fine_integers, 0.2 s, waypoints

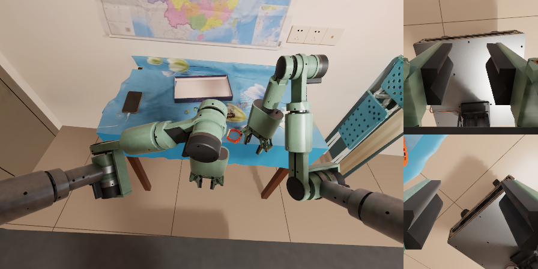R 524 -190 94, -1 0 -100, -73 -69 1, 47. L 364 -17 96, 0 0 -100, -10 -100 0, 28. Base. Head 0 52. Camera 106 0 689, 61 1 -79, 4 -100 2
52363,-19026,9445,28793,-12437,-89,4692,36354,-1700,9639,31349,-1539,57,2821,0,0,0,0,9067

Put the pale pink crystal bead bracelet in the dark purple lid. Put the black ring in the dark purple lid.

52354,-19011,9440,28792,-12443,-85,4612,36346,-1700,9617,31347,-1536,55,2831,989,117,0,0,9057
